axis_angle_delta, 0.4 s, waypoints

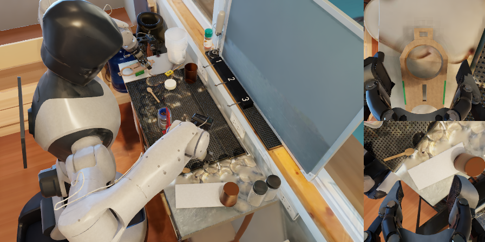R 341 -284 224, 27 26 -93, 71 -71 0, 71. L 359 481 35, 41 9 -91, 20 -98 0, 100. Camera 106 -749 1082, 22 58 -78, 93 -36 0

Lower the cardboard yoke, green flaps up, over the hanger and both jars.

right position: 0.0 0.0 0.0; gripper: 7.2
left position: 0.3 0.2 -1.1; rotation: -0.29 0.53 0.80 0.2; gripper: 10.2
